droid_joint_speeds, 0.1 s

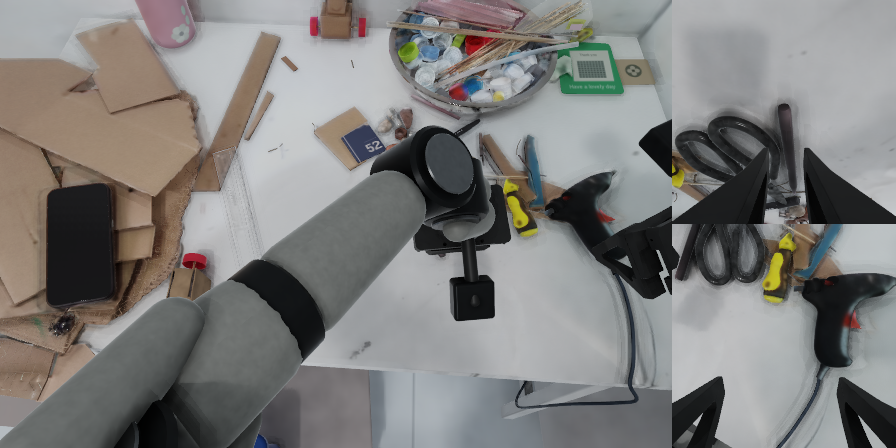R joints -91 28 -114 -74 108 18 -3, 507 -141 134, 42 24 -88, 51 -86 0, 71. L joints -51 13 -56 -63 -66 -37 -58, 547 35 45, 25 1 -97, -15 99 -3, 22. Camera 274 135 575, 47 6 -88, 8 -100 -3

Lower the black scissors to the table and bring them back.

[0.00, 0.00, 0.00, 0.00, 0.00, 0.00, 0.00, 0.21, -0.25, 0.86, -0.21, -0.97, 0.70, 0.25, -0.32, 0.47]
